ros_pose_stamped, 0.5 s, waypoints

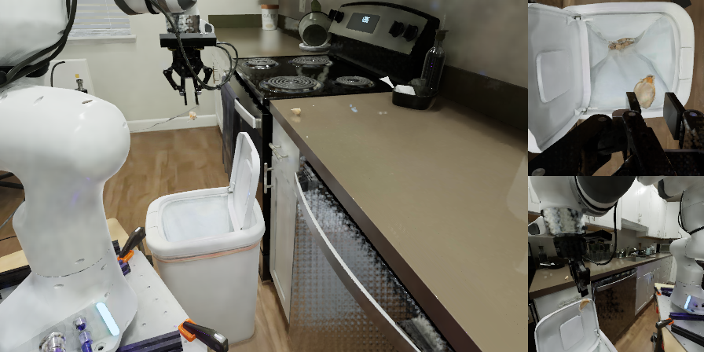R 413 379 66, -5 -10 -99, -89 45 0, 26. Camera -26 -489 359, 55 68 -49, 78 -63 0
pose: {position: {x: 0.4126, y: 0.3786, z: 0.0663}, orientation: {x: 0.523, y: -0.850, z: 0.029, w: 0.049}}
gripper: {position: 0.0262}

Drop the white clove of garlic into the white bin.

pose: {position: {x: 0.3971, y: 0.3641, z: 0.1194}, orientation: {x: 0.523, y: -0.850, z: 0.029, w: 0.052}}
gripper: {position: 0.0872}
